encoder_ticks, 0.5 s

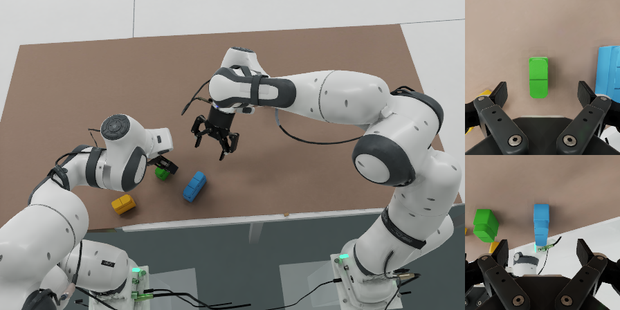R joints 20 17 23 -110 33 113 61, 329 78 111, -51 35 -79, -57 -82 1, 88. L joints -19 -37 -17 -167 -18 142 20, 315 234 85, 15 -12 -98, -58 -81 1, 87. Camera -161 27 1131, 43 -2 -90, -7 -100 -1
2279,2244,2304,801,2426,3328,2743,88,1836,1627,1860,145,1838,3660,2270,87

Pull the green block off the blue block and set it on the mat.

2279,2245,2304,802,2428,3332,2741,88,1856,1575,1864,178,1856,3572,2260,88
